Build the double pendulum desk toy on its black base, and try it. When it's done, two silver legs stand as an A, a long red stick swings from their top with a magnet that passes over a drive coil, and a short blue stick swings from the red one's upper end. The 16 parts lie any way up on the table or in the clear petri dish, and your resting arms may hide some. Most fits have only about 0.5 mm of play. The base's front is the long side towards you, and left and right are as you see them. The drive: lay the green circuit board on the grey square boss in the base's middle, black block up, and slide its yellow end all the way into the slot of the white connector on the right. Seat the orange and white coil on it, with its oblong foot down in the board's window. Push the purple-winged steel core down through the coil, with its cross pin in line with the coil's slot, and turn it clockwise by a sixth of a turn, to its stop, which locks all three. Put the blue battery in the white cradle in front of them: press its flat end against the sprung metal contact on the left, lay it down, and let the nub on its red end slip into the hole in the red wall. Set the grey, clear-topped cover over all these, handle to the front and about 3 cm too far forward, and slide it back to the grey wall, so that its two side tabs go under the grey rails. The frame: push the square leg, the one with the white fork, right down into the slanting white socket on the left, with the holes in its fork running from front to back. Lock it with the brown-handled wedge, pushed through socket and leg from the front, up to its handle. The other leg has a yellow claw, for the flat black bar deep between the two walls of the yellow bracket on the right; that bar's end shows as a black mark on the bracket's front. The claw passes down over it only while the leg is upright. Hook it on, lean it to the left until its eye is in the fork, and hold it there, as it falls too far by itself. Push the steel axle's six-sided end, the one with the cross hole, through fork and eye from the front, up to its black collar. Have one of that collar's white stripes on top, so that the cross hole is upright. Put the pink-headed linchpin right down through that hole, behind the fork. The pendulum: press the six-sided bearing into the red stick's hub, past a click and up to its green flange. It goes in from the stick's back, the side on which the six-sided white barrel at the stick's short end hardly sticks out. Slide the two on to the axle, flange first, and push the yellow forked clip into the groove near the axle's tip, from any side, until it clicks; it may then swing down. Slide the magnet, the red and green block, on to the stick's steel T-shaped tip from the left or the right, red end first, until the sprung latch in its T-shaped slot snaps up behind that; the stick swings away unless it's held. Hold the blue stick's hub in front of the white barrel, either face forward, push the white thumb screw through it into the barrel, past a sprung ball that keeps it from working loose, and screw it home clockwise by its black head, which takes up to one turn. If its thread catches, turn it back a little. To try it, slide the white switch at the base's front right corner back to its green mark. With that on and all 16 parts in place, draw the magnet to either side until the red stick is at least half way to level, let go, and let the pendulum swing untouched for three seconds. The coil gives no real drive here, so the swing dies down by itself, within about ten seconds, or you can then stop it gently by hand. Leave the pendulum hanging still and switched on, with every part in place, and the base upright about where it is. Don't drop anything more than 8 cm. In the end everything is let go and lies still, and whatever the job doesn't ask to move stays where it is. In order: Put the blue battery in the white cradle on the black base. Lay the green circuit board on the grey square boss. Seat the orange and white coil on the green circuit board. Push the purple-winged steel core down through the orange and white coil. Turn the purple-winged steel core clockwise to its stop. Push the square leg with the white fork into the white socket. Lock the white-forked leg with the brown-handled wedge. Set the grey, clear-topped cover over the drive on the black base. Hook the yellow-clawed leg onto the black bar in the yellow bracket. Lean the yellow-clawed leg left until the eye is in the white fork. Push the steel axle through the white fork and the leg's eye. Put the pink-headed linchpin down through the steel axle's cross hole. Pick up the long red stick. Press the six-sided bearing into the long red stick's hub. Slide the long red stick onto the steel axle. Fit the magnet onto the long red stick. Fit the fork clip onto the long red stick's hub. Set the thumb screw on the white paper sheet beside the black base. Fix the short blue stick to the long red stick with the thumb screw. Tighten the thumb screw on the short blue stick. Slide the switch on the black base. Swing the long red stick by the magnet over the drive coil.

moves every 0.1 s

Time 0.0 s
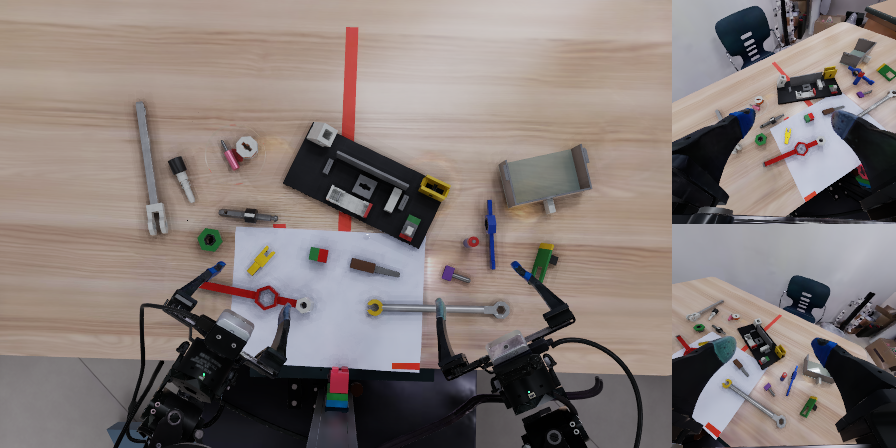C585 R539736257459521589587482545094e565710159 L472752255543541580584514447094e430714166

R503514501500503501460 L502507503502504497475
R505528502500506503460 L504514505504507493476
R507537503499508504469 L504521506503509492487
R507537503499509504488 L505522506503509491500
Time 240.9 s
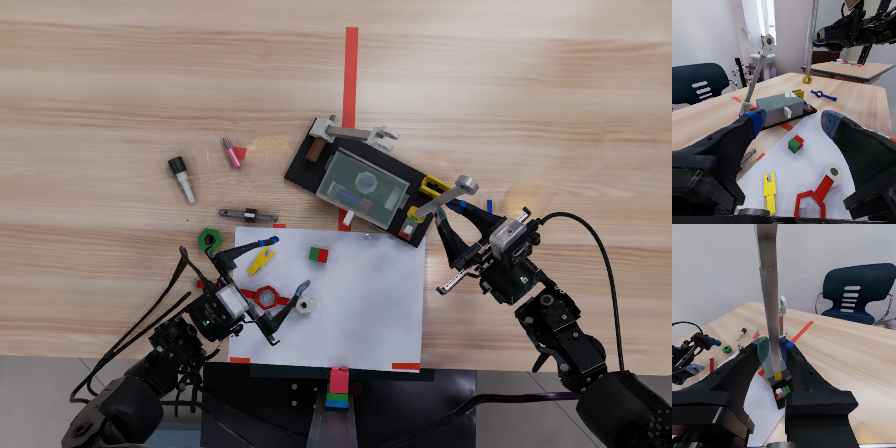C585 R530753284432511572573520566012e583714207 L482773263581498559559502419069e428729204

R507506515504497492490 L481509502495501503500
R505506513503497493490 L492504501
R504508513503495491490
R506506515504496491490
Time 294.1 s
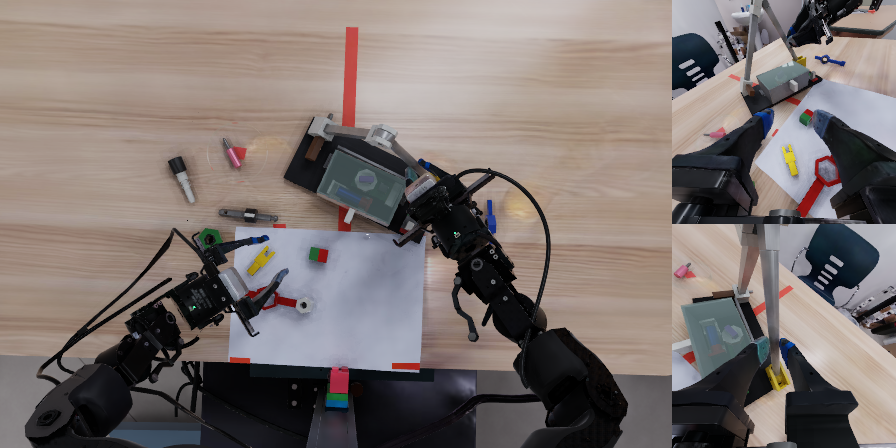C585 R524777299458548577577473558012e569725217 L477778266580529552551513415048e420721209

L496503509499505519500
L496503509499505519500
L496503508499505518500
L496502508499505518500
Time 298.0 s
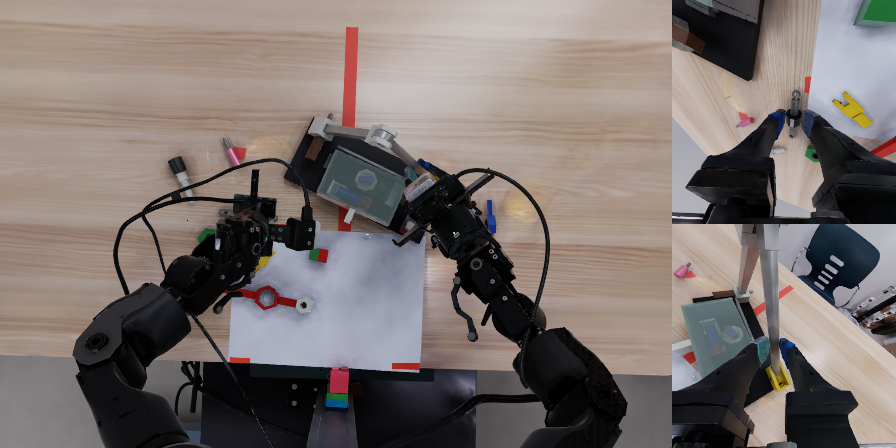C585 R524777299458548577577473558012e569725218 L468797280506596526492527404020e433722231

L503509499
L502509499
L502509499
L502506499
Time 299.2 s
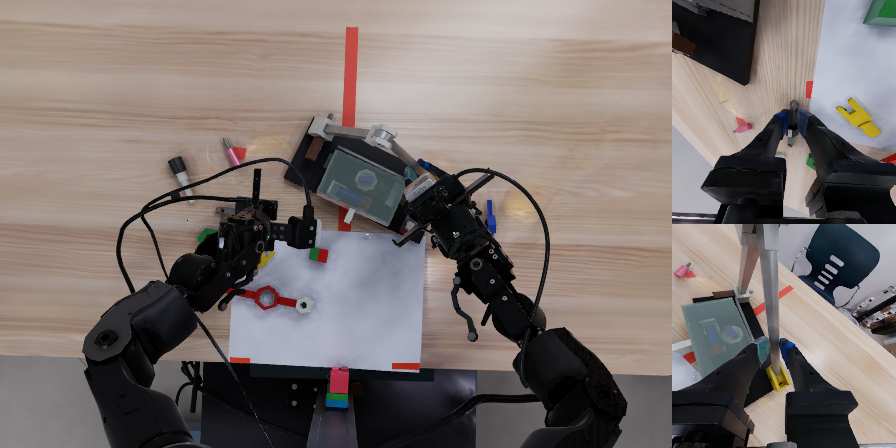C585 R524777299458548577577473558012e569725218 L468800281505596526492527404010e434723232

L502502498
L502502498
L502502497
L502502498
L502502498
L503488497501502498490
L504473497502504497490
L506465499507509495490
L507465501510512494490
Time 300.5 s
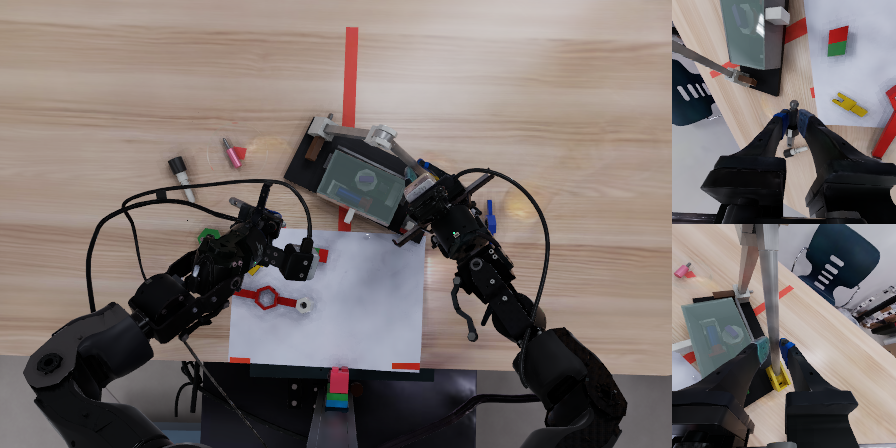C585 R524777299458548577577473559012e569725218 L475780278530587539470547417010e422715226

L509474500510515494490
L509476501510515495490e490492492
L510479500509517495490e493494493
L509480501508516495490
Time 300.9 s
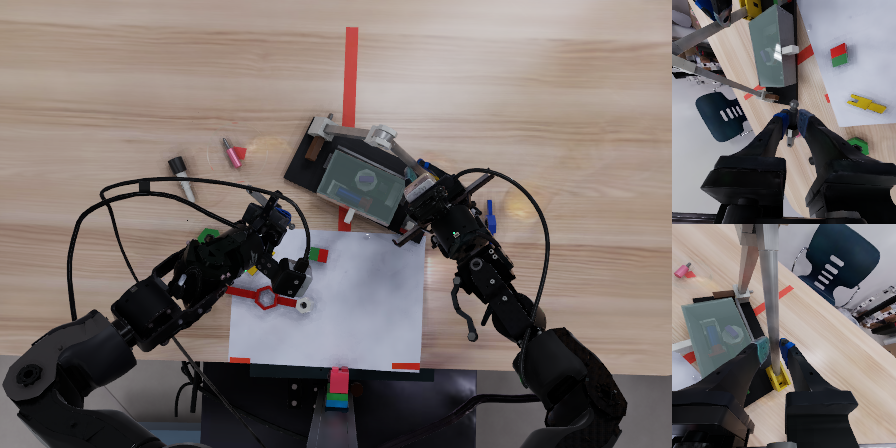C585 R524777299458548577577473559012e569725218 L479772277546579540455559433010e418711224

L507482500507516497490
L509480502508517497490
L509481502508518498490
L508483502507518499490
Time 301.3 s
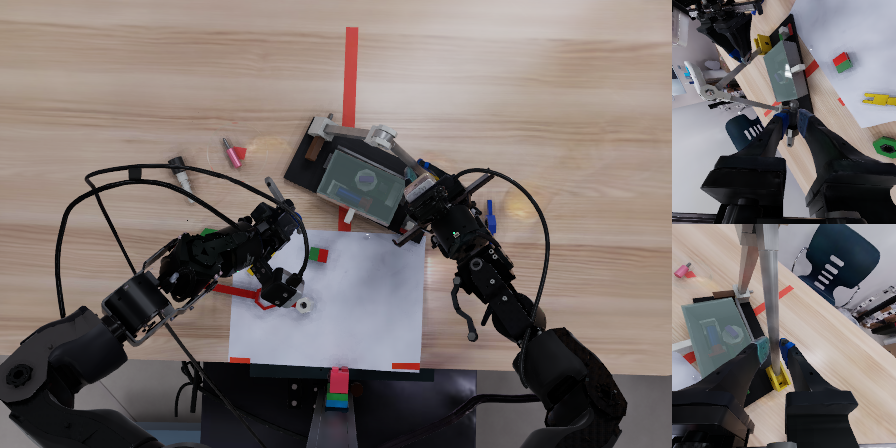C585 R524777299458548577577473559012e569725218 L484766276559574532442567453010e417708225

L507484503506517500490e502500503
L507484504506517501490e503502503
L510484504506517500490
L512485501505518501490
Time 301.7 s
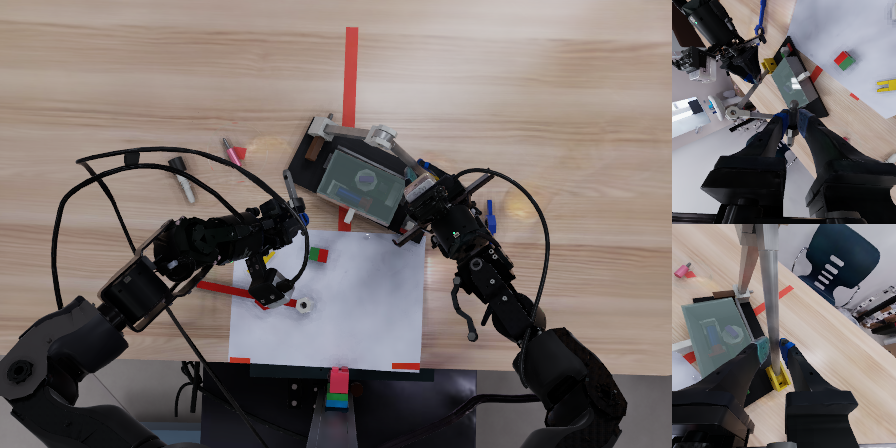C585 R524777299458548577577473559012e569725218 L487761276564574521431567474010e418707228

L511484504506518503490
L512486503505518504490
L512487503504518505490e512501515
L511487503504517506490e514502515
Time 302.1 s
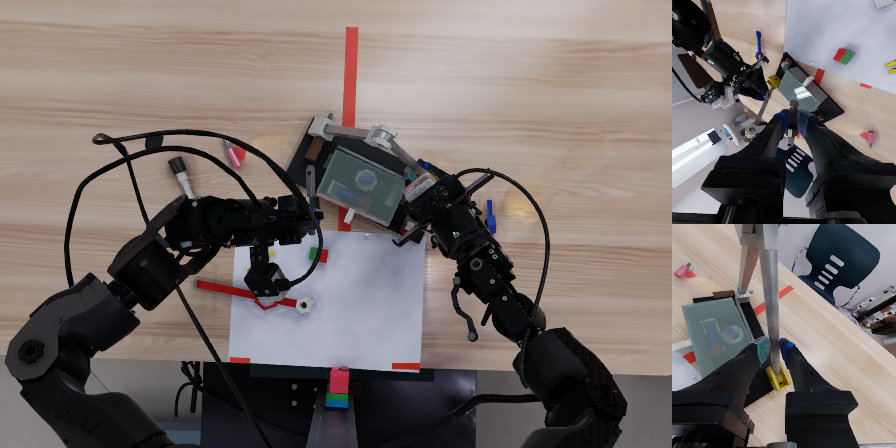C585 R524777299458548577577473559012e569725218 L491757276562578507422562497010e422706234

L513486505504516506490
L512488505504516508490
L511492504504516509490
L510494503503516510490
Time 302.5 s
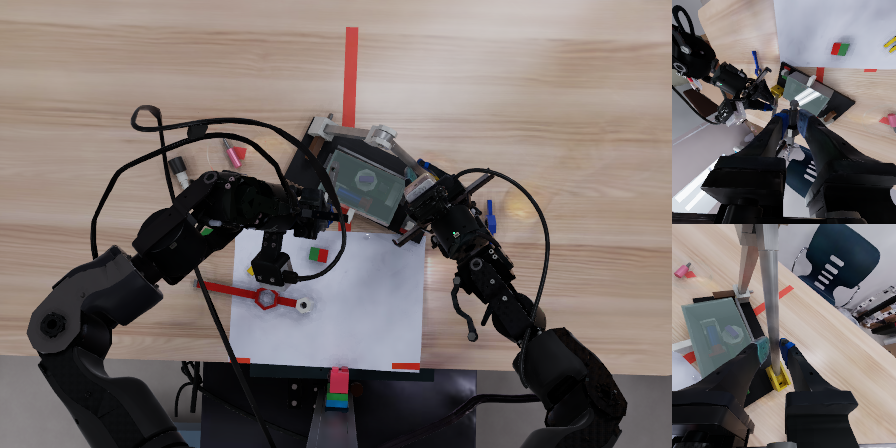C585 R524777299458548577577473559012e569725218 L495754277552585496416552517010e429704242

L510497505503515512490e524496519
L511498506503514512490e526496519
L513498505502513511490
L510499506503512512490
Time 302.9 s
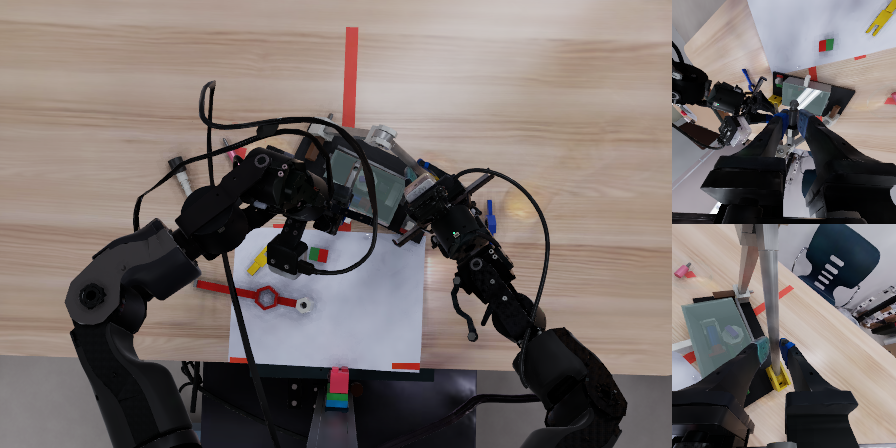C585 R524777299458548577577473559012e569725218 L498754278536593490414538534010e437702249

L507500504502508508490
L505499505502504504490
L503499507502503503490
L506498507501503502490
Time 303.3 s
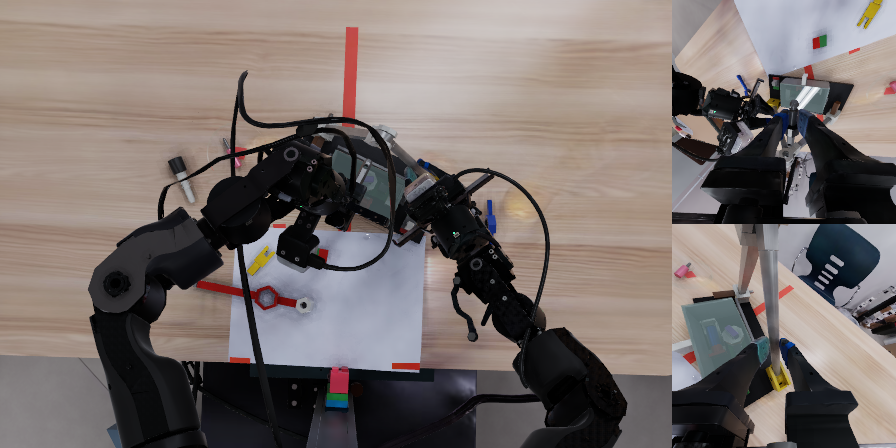C585 R524777299458548577577473559012e569725218 L500755279527596489414529541010e443700252

L506498507501503502490
L505499508502503503490
L504498506502502502490
L502498503
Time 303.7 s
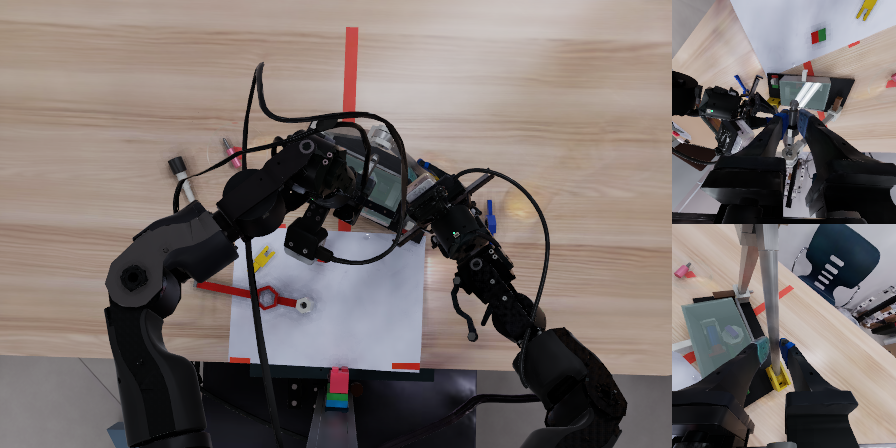C585 R524777299458548577577473559012e569725218 L502755281523597488414526544010e448699254

L500498502
L501498501
L501498501
L501498501
L500499502
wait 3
R500499500501500501490 L501500501501499499490
L502500501503498498490
L502501500504497497490
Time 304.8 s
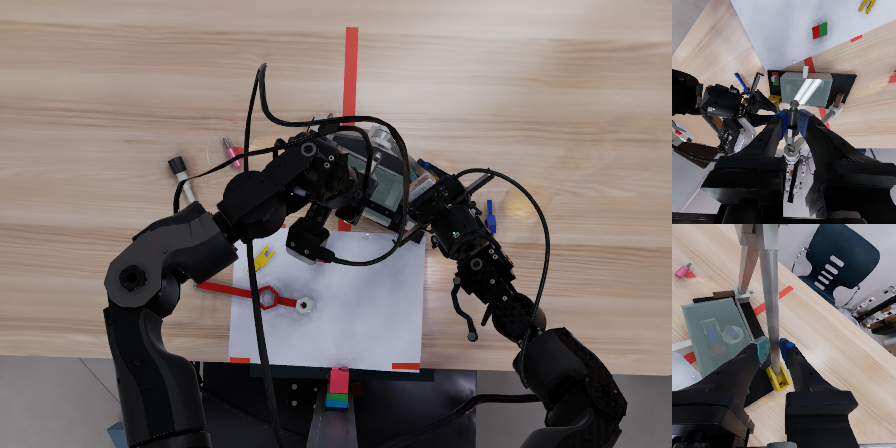C585 R524777299458548577577473559012e569725218 L503754282525597492414526545010e447699254

L501501501504496497490
L501502501503496497490
L502502501503497497490
L500502500502497498490
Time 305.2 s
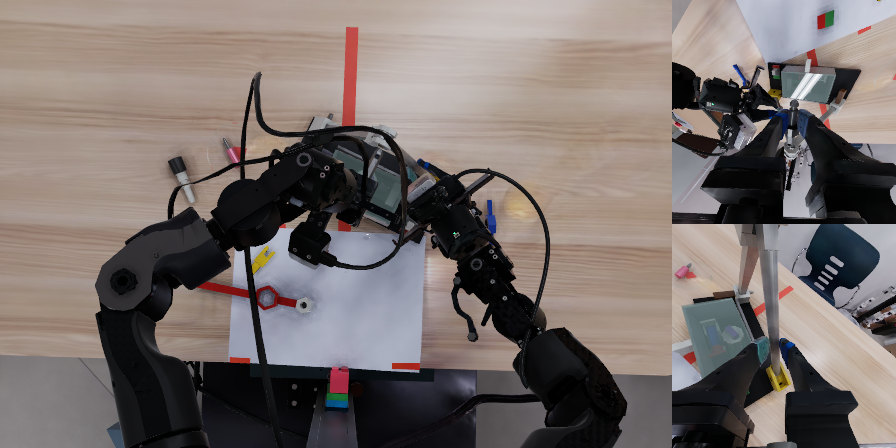C585 R524777299458548577577473559012e569725218 L504755283528596498414526543010e445700253

hold
hold
hold
hold
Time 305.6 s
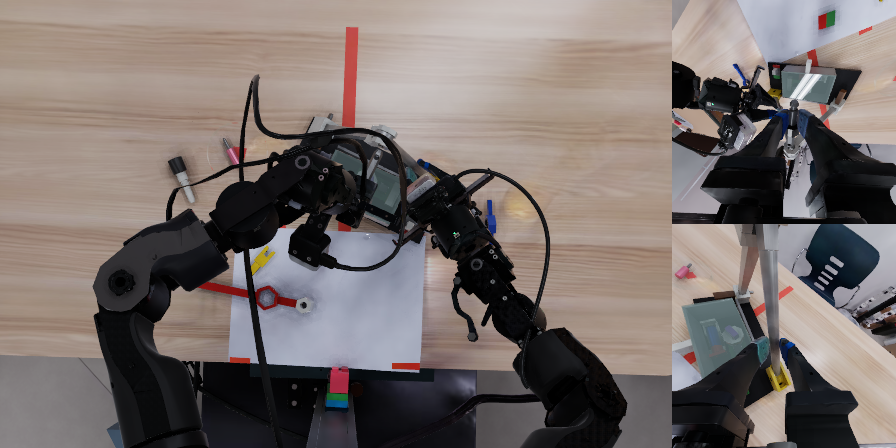C585 R524777299458548577577473558012e569725218 L504755282529596498414527543010e445700252

hold
hold
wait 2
R501499500500500501490
R501499499501500502490 L499500500500500501490
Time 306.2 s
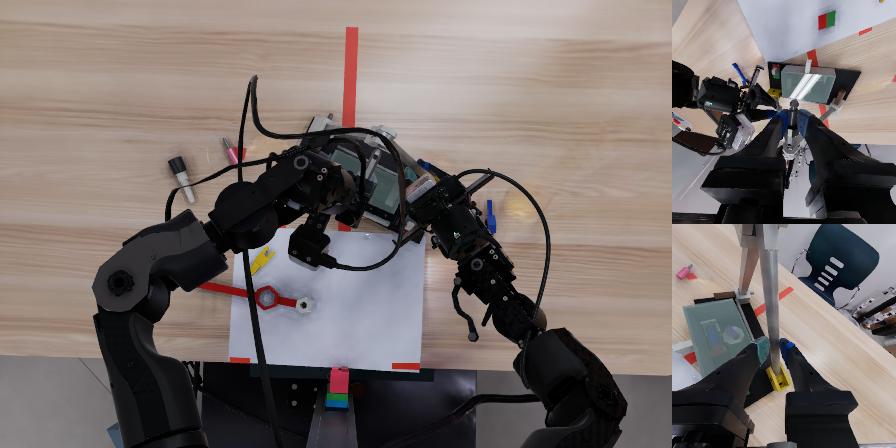C585 R524777299457547577577474559012e569725217 L503755282529596499413527542010e444700252

hold
hold
hold
hold
L501500503
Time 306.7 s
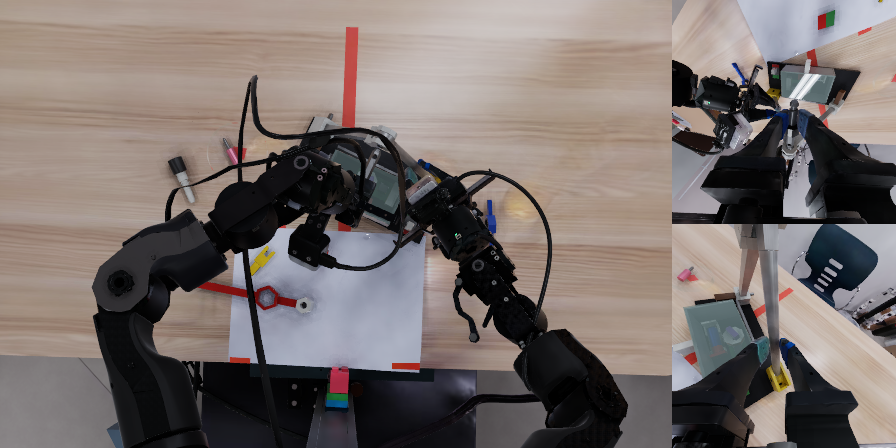C585 R524777299457546578577474558012e569725217 L503755283529596499413527541010e444700252

L503500506500501499490
L503500505
L504499505
L505499506501501499490
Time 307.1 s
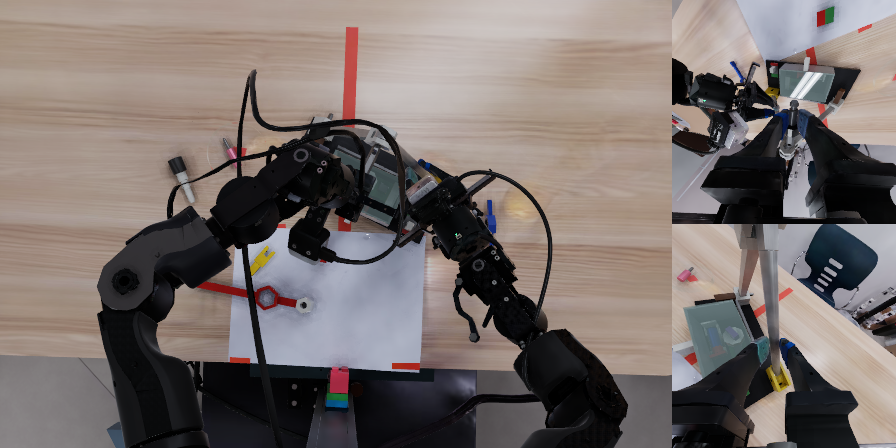C585 R524777299457546578577474558012e569725217 L503756284529596498413527541010e446700253

L505498506
L505498507
L506497510
L506497510
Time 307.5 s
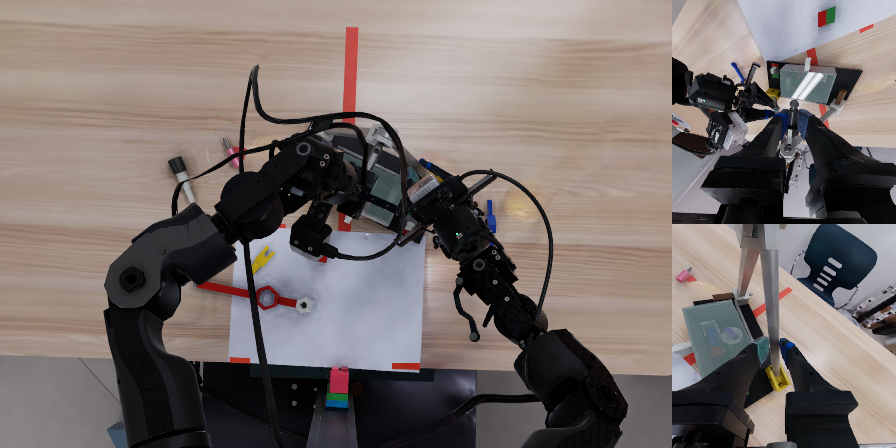C585 R525777299457546578578474558012e569725217 L504756285528596495413528541010e447700253

L500500500500500500490
L500500500
hold
hold
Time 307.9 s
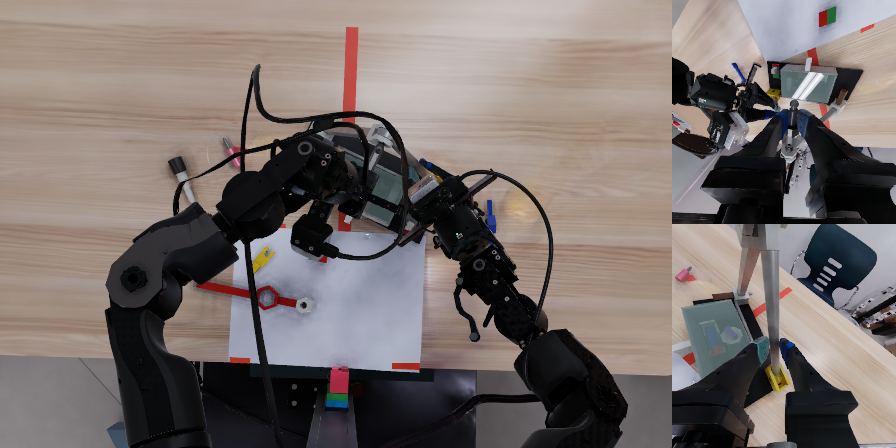C585 R525777299457546578577474558012e569725217 L504756285528596495414528542010e448700253

hold
L501498502
L501497502
L501497502
L501496502
L501495502
L501495503
L501496503
L500496502
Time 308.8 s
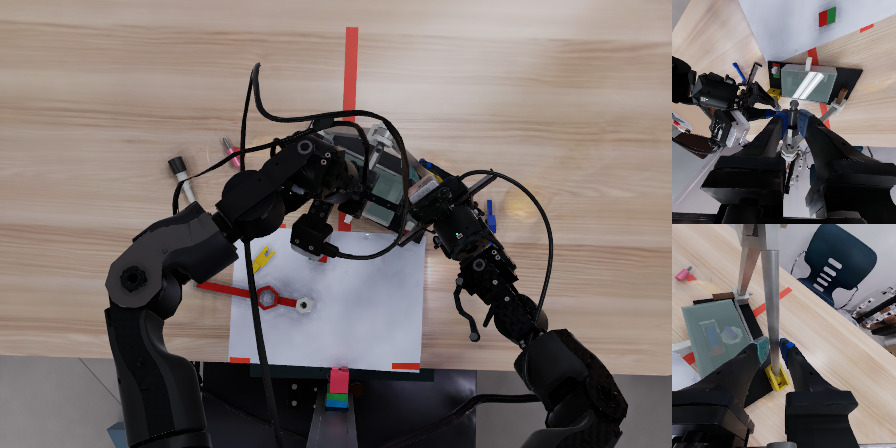C585 R524777299457546578577474558012e569725217 L504755285529596495414528542010e448700253

L500497502
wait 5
L501500501
L502500502
L501500503
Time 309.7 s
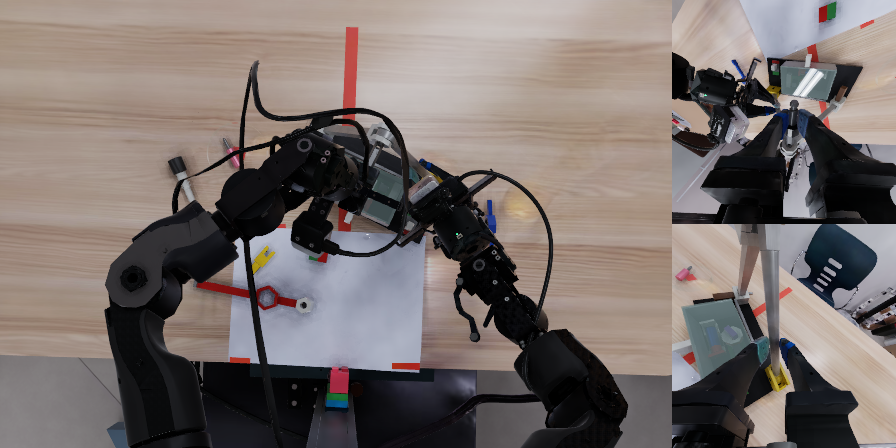C585 R525777299457546578577474558012e569725217 L504755286529596496413528542010e448700253

L502500503
L502500503
L502500503
L503500504
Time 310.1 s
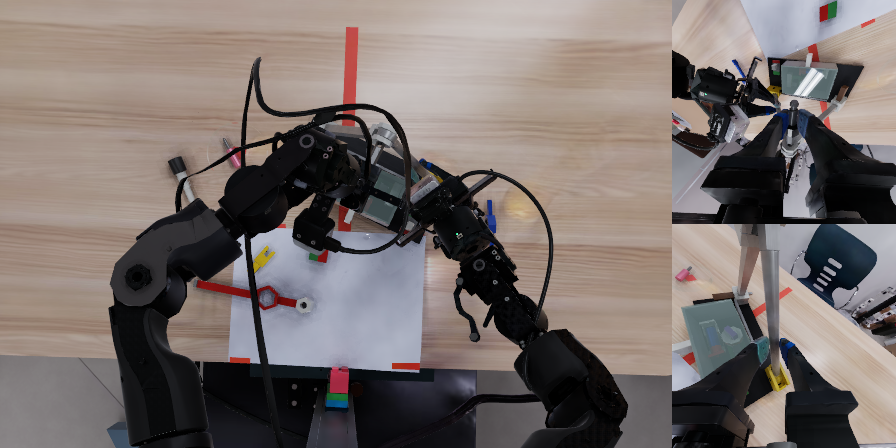C585 R525777299457546578577474558012e569725217 L505754286528596495413528542010e449699254

L502500505
L502500507
L502500507
L502500508
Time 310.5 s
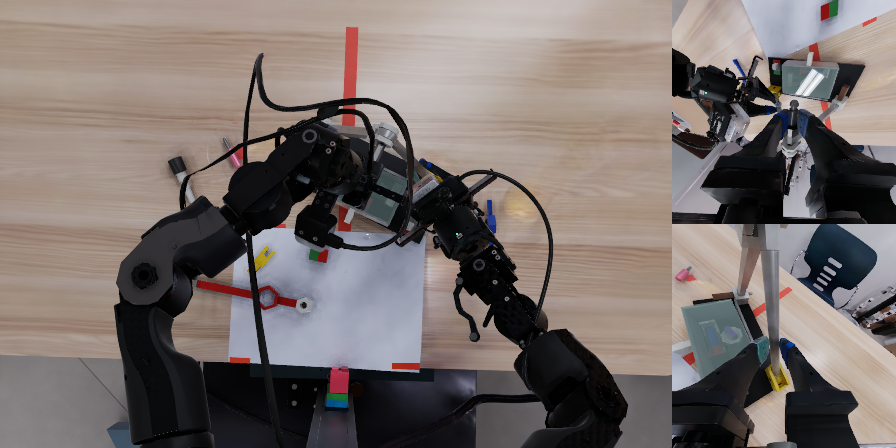C585 R525777299458546578577474558012e569725217 L506754287528596494414528542010e451699254

L502500508
L502500508
L500500500500500500490
L500500500
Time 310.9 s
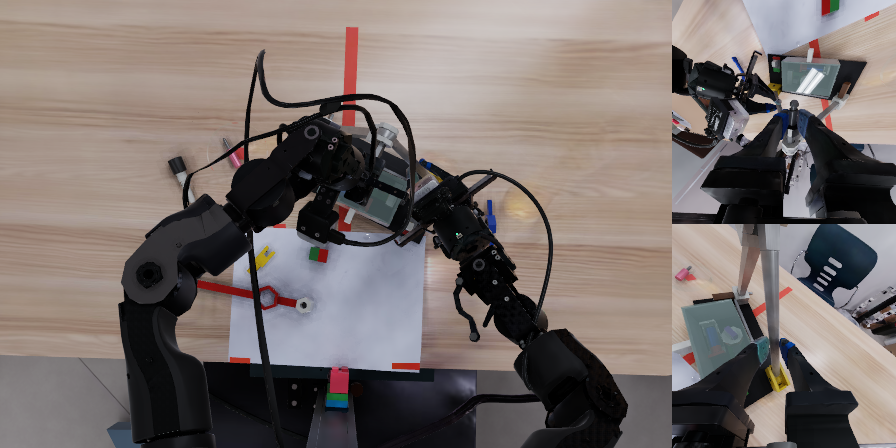C585 R525777299457546578577474558012e569725217 L506754288528596494414528542010e452699255

hold
hold
hold
hold
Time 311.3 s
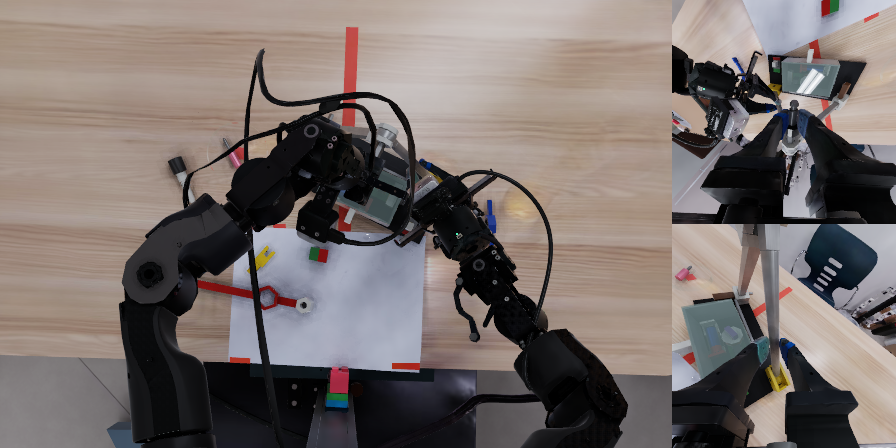C585 R524777299457546578577474558012e569725217 L506754288528596494414528542010e452699254

L500502501504499499490
L500504501507498498490
L502503501505499498490
L502500502
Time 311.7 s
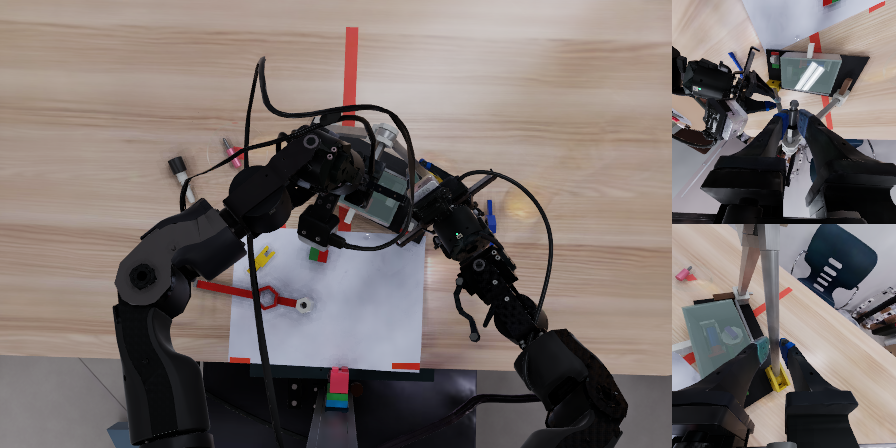C585 R524777299457546578577474558012e569725217 L506755289530595500414527543010e450700254

L502500504
L502500505
L502499505
L502499506
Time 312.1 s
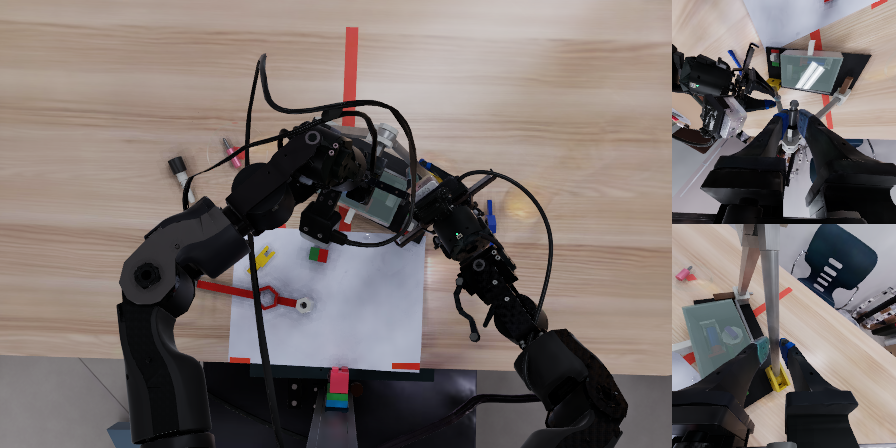C585 R524777299457546578577474558012e569725217 L507755290530595500413527542010e451700254

L503499507
L503499507
L503500507
L503500507
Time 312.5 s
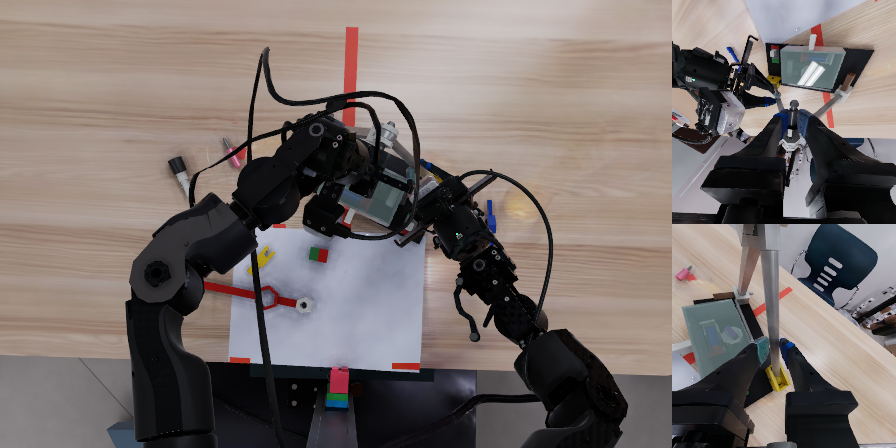C585 R525777299457546578577474558012e569725217 L508755292530595499414527542010e454699255

L503499507
L503500508
L503499508
L503499507
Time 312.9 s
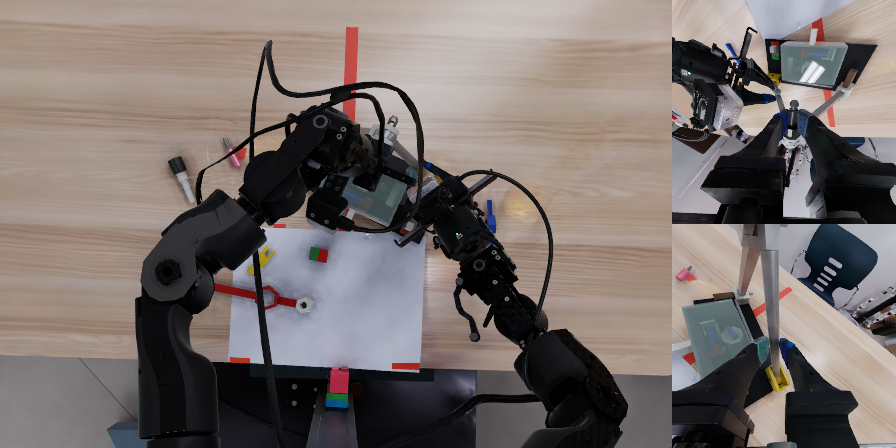C585 R525777299457546578577474558012e569725217 L509755294530595499413527542010e457699255

L502500506
L501500504
L501500503
L501500503
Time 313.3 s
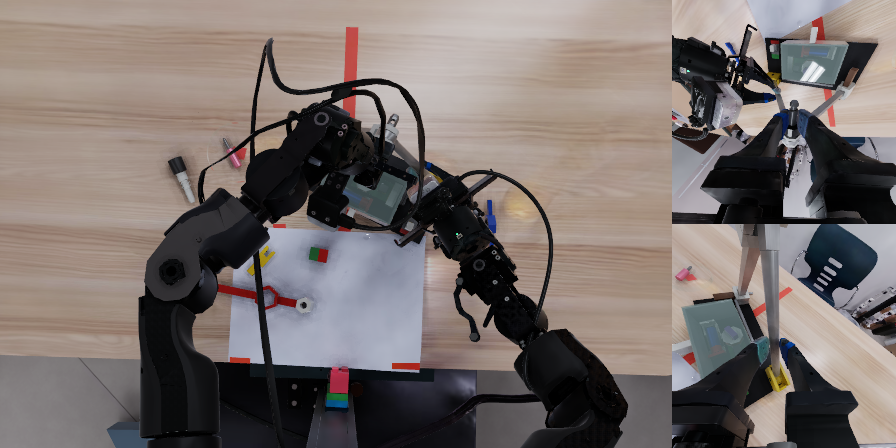C585 R525777299457546578577474558012e569725217 L509755294530595499414527542010e457699255

L501500503
L501500503
L501500503
L500500503
L500500502
L500500502
L501500502
L501500502
L500500502
L500500502
L500500502
L501500502
L501500502
R499500502 L500500502
R499500503 L500500502
R497500501500499500514 L500500502
R499501500499500500514
R498501500499500500511
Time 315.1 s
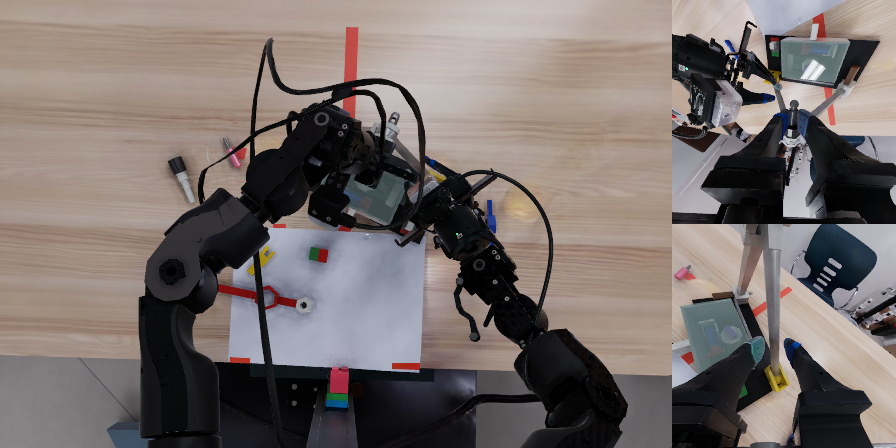C585 R525777299457546578577473558024e569725217 L510755295530595500413527542010e457699255

R498500500
R498500500
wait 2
R504494490 L500500499500500500514
R510488480 L499500498500500500512
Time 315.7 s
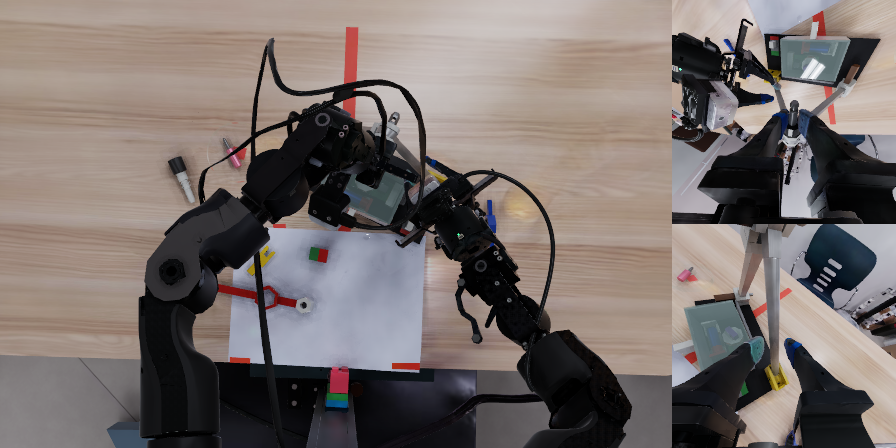C585 R525776299457546578577474558025e570725217 L510755295530595501414527542012e457699255

R514484473502498505540 L498500497499500500509
R512484469503496509540 L496501497
R509488479503497507529 L496501497
R507489481504496509510 L498501494497499501500
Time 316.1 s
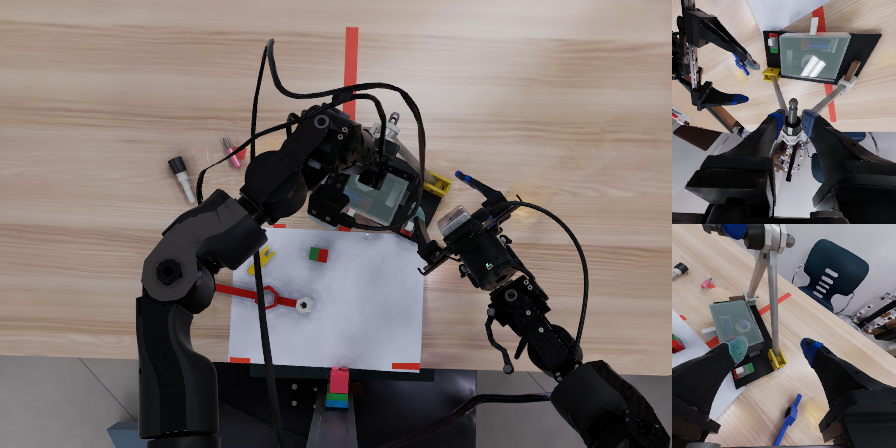C585 R531770289452540578577477559066e579720209 L510755296531595503414527544021e457699255

R507484479506494514500 L498501494497499501500
R513486475506494514500 L494488494496500501500
R514485476506494514500 L490475494496500500500
R512488478505494513500 L477475496497496500526
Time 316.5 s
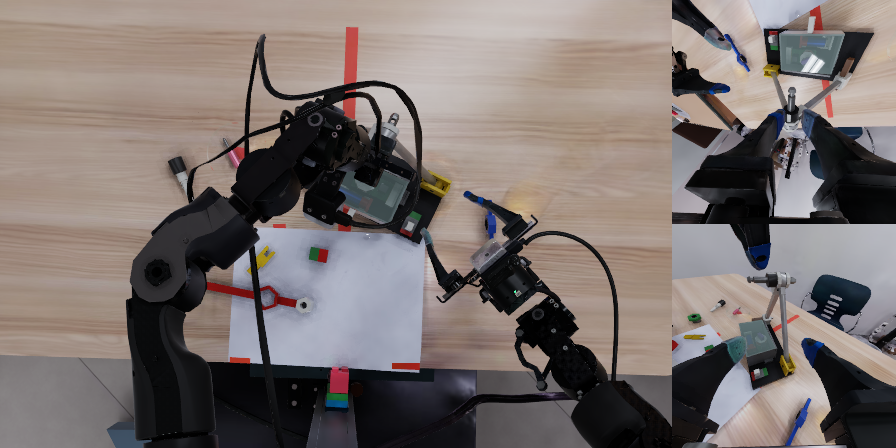C585 R532761281437518575574488566068e582716204 L508750296531595504413526543021e455697255

R511490481504496511500 L467484495497493499526
R509492483504496509500 L464491493497492499515
R509492484504496509500 L466498492497491499500
R509492484504496509500 L466504493497490499500
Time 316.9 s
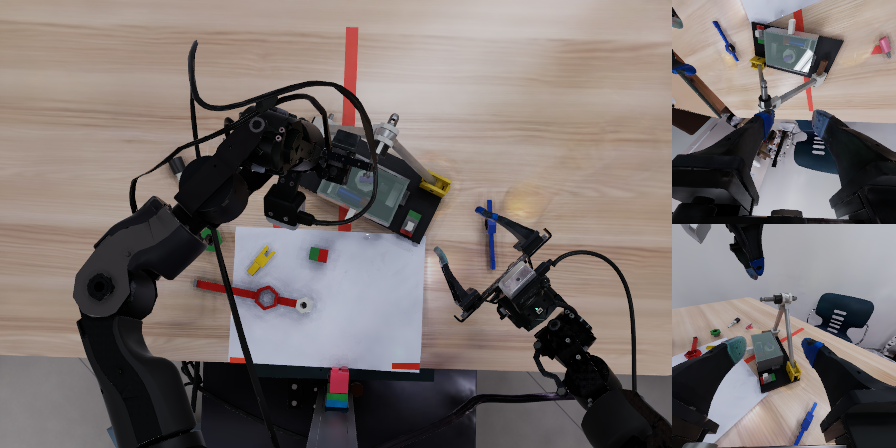C585 R536755274430499571571495570068e583715202 L493745298532594512409527531047e441695252

R509493483503496509500 L463509494497488499500
R506497489501498505500 L477508491496493500500
R505498490501498503500 L480514492496493500500
R505495488502497506500 L478520494498490500500
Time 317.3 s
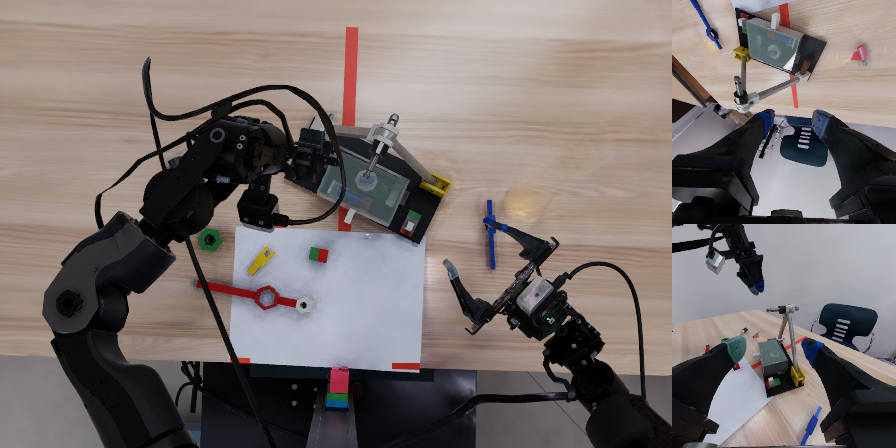C585 R538751270427489568568499573068e584715201 L483748299531593519406527519047e433697248

R507496487502497506500 L469525494497487501500
R504500491501498503500 L471526493497488502500
R501503495 L474527493497488503500
R500503497 L474530492497488503500
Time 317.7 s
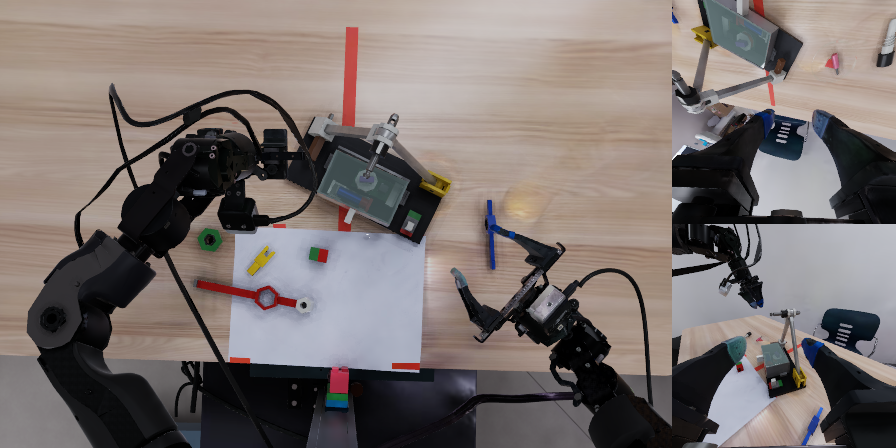C585 R540750268427485566567500574068e584715201 L471757301523593527403524502047e428701243

R499502498 L484520491496493501500
R500502498 L484522490496493502500
R500502498 L481527493498490504500
R500502498 L475535490497489505500
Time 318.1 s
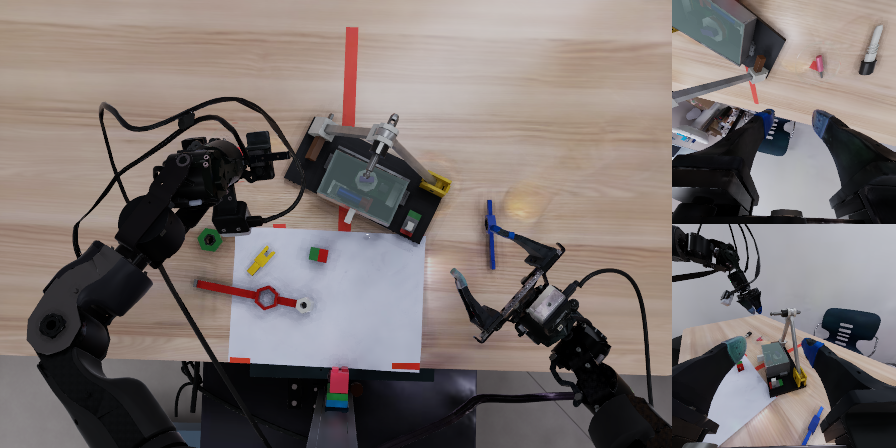C585 R540750267426485566567500574068e583715201 L465764301517593532402520493047e427704241

R499501498 L484525489496493503500
L488527489496493503500
L491532492498492504500
L493537489496492504500
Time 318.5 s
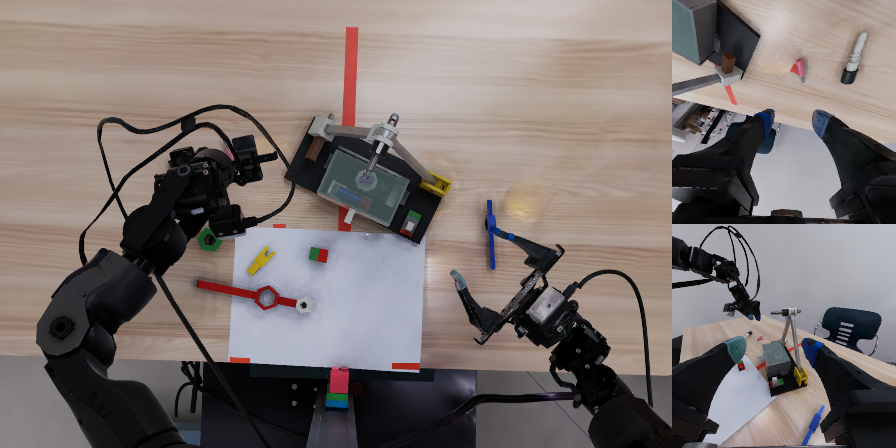C585 R540751267426485566567500574068e583715201 L458773302506593537403514482047e428708239

L498531488496494503500
L498519490496496501500e505503502
L500516490495497500500e505502503
L500516492496497502500
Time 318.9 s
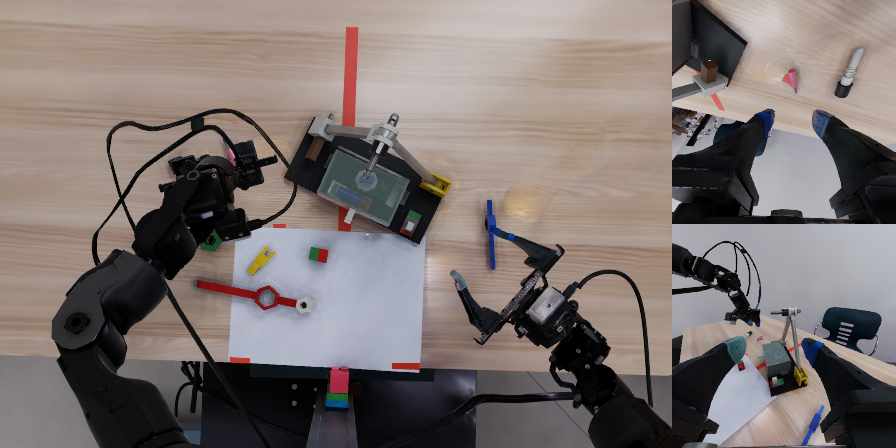C585 R540751267426485566567500574068e583715201 L456781301500592538404510475047e430712239

L502517492496497501500
L503517489495498500500
L501515490495498501500
L502514491496498500500
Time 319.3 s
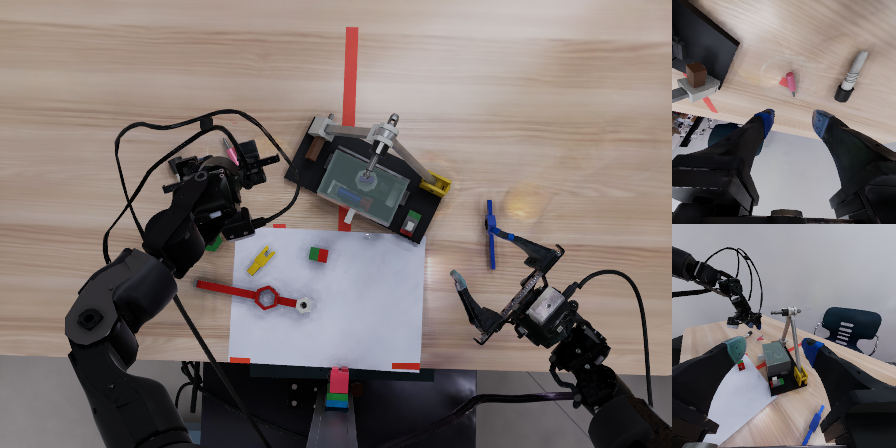C585 R540751267426485566567500574068e583715201 L456785301496592539404508473047e433714240

L503513490496498500500
L502514489495498500500
L503512491495498499500
L503509491495498499500
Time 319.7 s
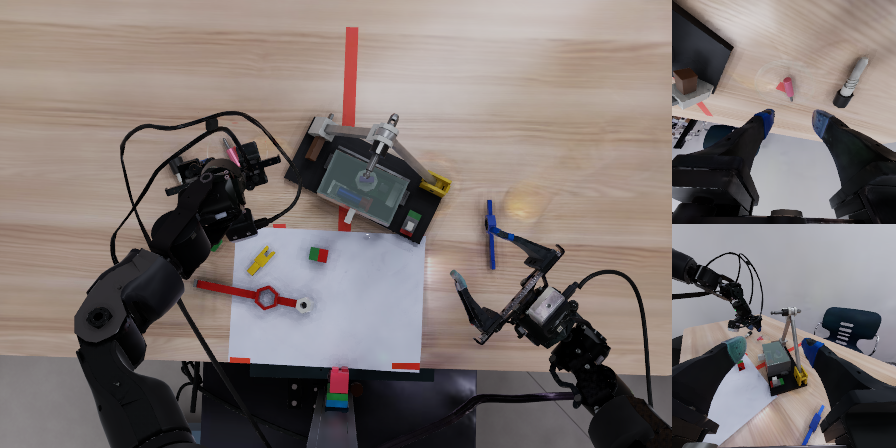C585 R540751267426485566567500574068e583715201 L455788301494592539405506471047e435715240

L503506491496499499500
L504505491496500498500
L503506490495500498500
L503505490495499498500
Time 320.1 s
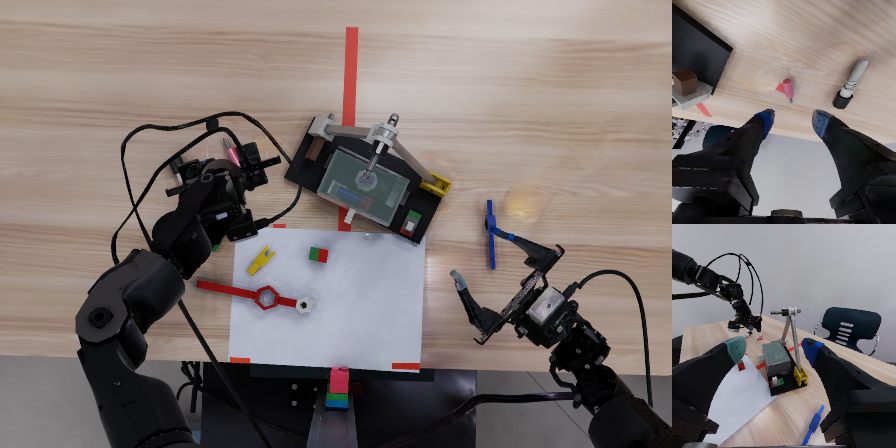C585 R540751267426485566567500574068e583715201 L455789301494592538405506470047e435716240

L502504493497499499500
L501503495
L501501497
hold
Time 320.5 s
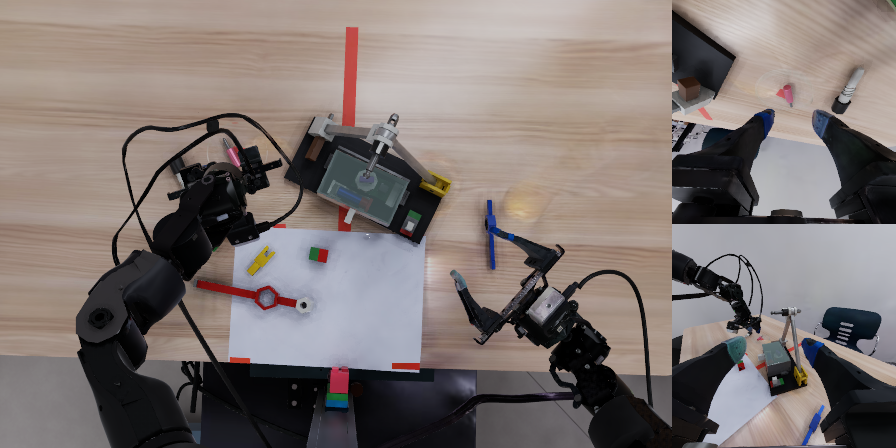C585 R540751267426485566567500574068e583715201 L456789299494593537405506470047e435716240

hold
hold
hold
L502509503499500500479
L503516506499500500479
